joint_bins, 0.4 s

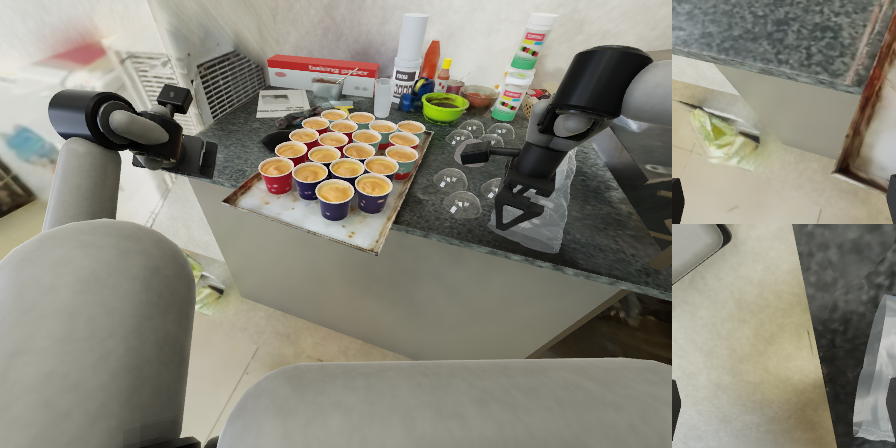R joints -69 72 -60 -124 16 74 -66, 428 -268 120, 1 0 -100, 84 -55 1, 89. L joints -10 37 24 -133 57 89 19, 546 342 151, 73 12 -67, -2 -98 -20, 89. Torso joints 557. Base. Camera 63 58 446, 71 -2 -70, -2 -100 1

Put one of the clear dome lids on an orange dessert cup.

128 128 128 128 128 128 128 252 128 128 128 128 128 128 128 252 128 144 126 130
